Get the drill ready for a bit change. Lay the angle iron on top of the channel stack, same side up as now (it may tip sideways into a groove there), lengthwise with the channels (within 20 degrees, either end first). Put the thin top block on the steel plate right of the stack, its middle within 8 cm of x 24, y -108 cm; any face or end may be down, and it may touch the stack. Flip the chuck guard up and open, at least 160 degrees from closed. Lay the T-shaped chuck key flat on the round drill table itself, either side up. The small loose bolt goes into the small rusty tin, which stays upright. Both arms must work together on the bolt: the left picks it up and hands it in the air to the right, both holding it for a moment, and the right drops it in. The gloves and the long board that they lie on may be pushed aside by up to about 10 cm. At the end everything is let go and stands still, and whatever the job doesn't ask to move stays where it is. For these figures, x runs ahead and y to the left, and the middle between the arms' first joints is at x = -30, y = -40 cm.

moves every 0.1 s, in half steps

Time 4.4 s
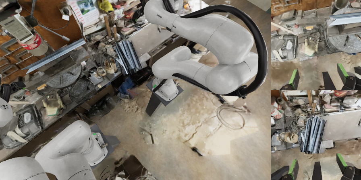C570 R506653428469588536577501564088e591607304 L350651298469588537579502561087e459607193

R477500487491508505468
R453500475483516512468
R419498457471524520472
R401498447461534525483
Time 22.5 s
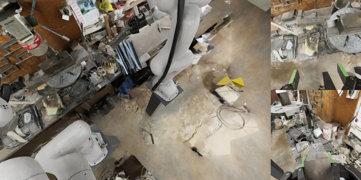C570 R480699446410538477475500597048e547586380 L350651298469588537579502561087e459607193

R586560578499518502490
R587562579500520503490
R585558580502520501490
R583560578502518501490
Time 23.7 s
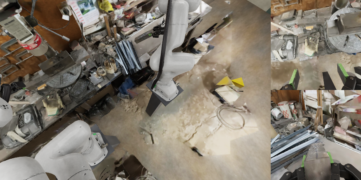C570 R533751491409538515517500599048e560626423 L350651298469588537579502561087e459607193

R558606555502512501490
R553606552502512501490e550608531
R552606550500512503490
R535594536500508500490
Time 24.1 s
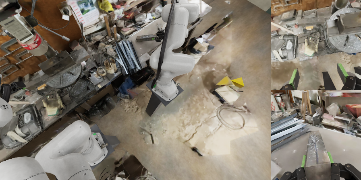C570 R545774500410538523525500597048e568648429 L350651298469588537579502561087e459607193

R515582525
R500562513
R501552508
R502536504
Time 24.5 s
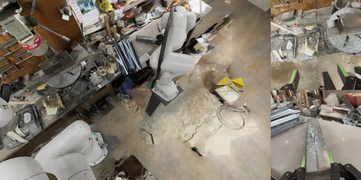C570 R546787501410538523525500597048e570661430 L350651298469588537579502561087e459607193

R501524506
R501510506502502501527
R501504506500502500527
R502500504500502500527
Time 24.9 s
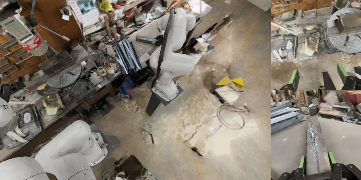C570 R546790502410538524526500597060e571664430 L350651298469588537579502561087e459607193

R500500503500502500520
R500500503500502500510
hold
hold
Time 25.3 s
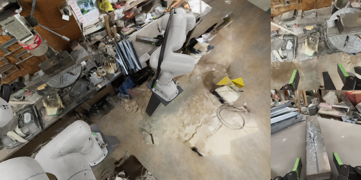C570 R546790502411538524526500596075e571664430 L350651298469588537579502561087e458607193

hold
R517482496 L490522502500512500460
R533466491 L479542504497522500460
R548434480498498499500 L458578510498538499460
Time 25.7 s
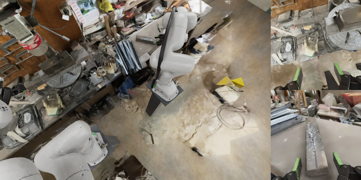C570 R550785501411538525527500596075e572659429 L348657298473588539586504551070e453604194

R550418471496496499500 L447596514496552499460
R518394463485490493500 L437616513497560497460
R487378459479486488500 L433618515496562499460
R461372453474486484500 L434620518496564502460
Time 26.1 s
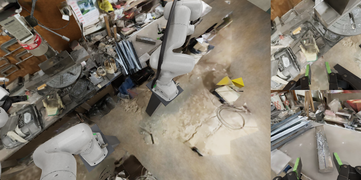C570 R554765496411543516521507597075e570641427 L337679300490590543599504514037e431593197

R458378447474488484500e447364454 L437620523497564503463
R453392431476488485460e457376442 L443622531501564506473
R448398424476490485460 L451612535502560507482
R464446450485496490460 L467570525502536504492
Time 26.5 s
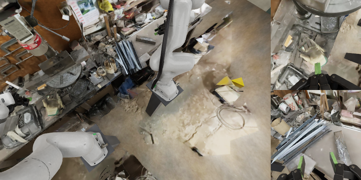C570 R543738482416554499515524596056e559613415 L326706306508591541593509464000e399587214

R458454447486496489469 L475558524503530505500
R478480464491498495479 L480554518504530508500
R456446443488496490489 L477566525504532508500
R474466466491498492500 L477560525501532508500
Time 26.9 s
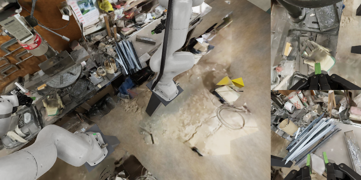C570 R535730473419559493514531594030e554603406 L323718311512591541581514443000e385589222

R453454441488494490500 L474582535504542511500
R474476463489500494500 L483566527505532509500
R453456441488496490500 L481586539507540511500
R438444424480498486500 L475602547506556521500
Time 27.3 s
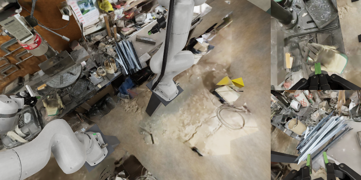C570 R526722462423562485514540590030e551594394 L319734318517590539557524421000e367601225

R417430399477494484500 L479628570509562520500
R418430402480496484500 L489618574510556519500
R425438405479496485500 L489596564506550518500
R425438405479496485500 L509572572504540517500
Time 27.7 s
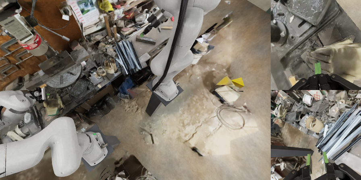C570 R508707441431566471516553583030e552583371 L319757333521590538516535408000e348621233

R422436405480496484500 L525562580501530514500
R424434407480496484500 L533548573500522513500
R424436407479496485500 L531542569500518510500
R421436407479496485500 L524546556497510513500
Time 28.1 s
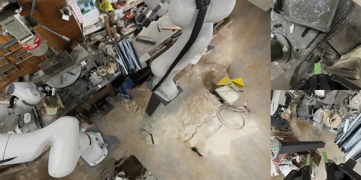C570 R493695423439568460519562576030e556581354 L326766347520592535499536407000e344629247

R423436408479496485500 L518556541496504515500
R421432407479496485500 L508556525492500516500
R423432408479496485500 L502554517490496515500
R421434410479498485500 L492548506491494514500
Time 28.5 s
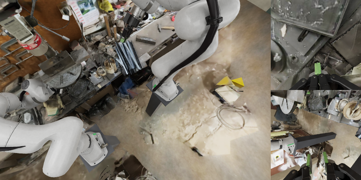C570 R474679400449567446526572565030e559581342 L329779353510595529495529405000e346633264

R419434410479496485500 L497542503494496511500
R428440420480496489500 L496522502498498506500e498516512
R438446431482498490500 L493504502e490512490
R452456445486500491500 L491498498
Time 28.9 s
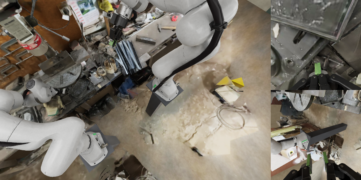C570 R459668384456563436531577555030e559581340 L329783353506596527495527404000e347635269

R455462450488498493500 L497498497
R475478474493498496500 L503500503
R494494495
R503500505
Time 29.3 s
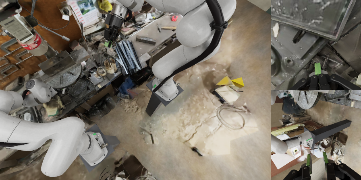C570 R455664379458562433533579552030e558581340 L329783353506596527495527404000e347636268

hold
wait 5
L490502490
L480502481499500502500
L470502473497500503500
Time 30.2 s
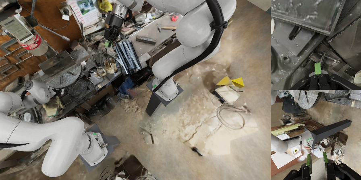C570 R455664379458561433532579552030e558581340 L326783351506596527495527404000e346636266

L470504473
L469502475497500503500e487510469
L468502473497500503500e484512463
L469504475497498503500
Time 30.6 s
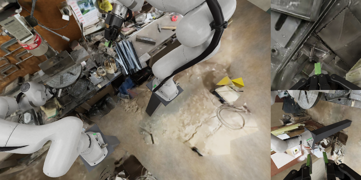C570 R455664379458561433532579552030e558581340 L319783345503597525495525403000e344636261

L474504478
L493486489
L499468492
L500460484497502500500e499476460
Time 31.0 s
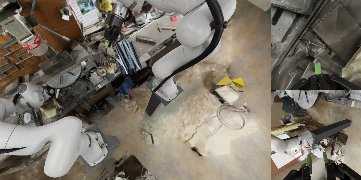C570 R455664379458561433532579552030e558581340 L317780342503597524494524403000e344634257

L495466475e497482453
L479484462496502502500
L477498455496506502500
L478500461494506501500e494504467
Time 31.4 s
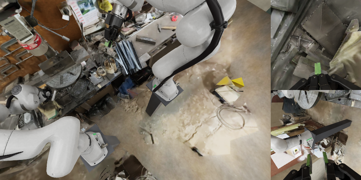C570 R455664379458561433532579552030e558581340 L313777334503598521491521403000e343632249

L475498464494504501500e492506462
L484500479
L497502497
L506502508
